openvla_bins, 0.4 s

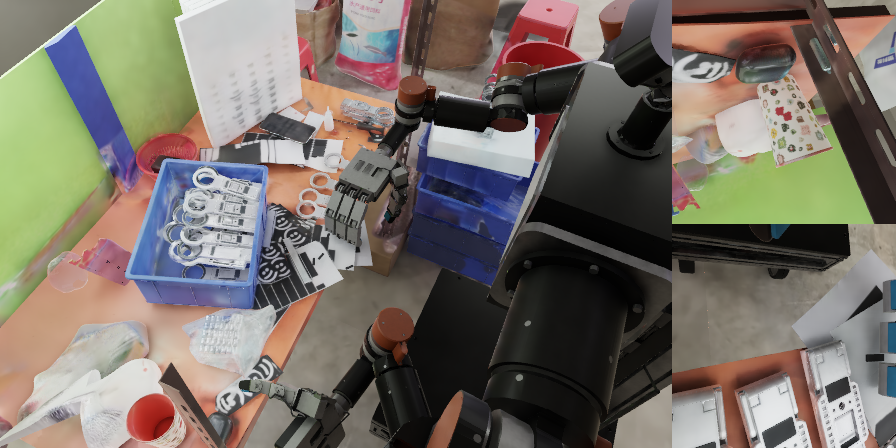R 97 -2 1261, 8 67 74, 91 -36 23, 80, tips -101 -52 143, -126 -150 145, -97 -165 142, -69 -181 139. L -167 338 858, -84 -14 52, -33 90 -29, 144, tips -105 35 147, -157 205 127, -127 222 126, -95 234 127. Camera 1039, 0 -59 -80

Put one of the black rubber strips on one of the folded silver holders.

130 127 129 128 128 128 151 128 129 128 128 128 128 128 128 128 128 128 128 128 128 128 128 128 128 254 128 128 128 128 128 128 128 128 128 128 128 128
